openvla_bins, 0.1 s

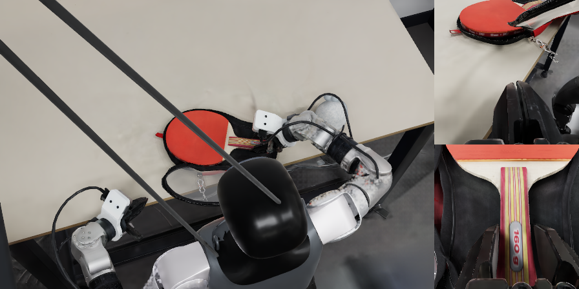R 92 1 1323, -69 24 68, 15 -88 46, 29. L -164 127 1212, 59 -43 68, 77 56 -31, 0. Camera 1187, 0 -46 -89

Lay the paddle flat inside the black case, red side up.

128 127 128 129 129 128 16 128 128 128 128 128 128 0
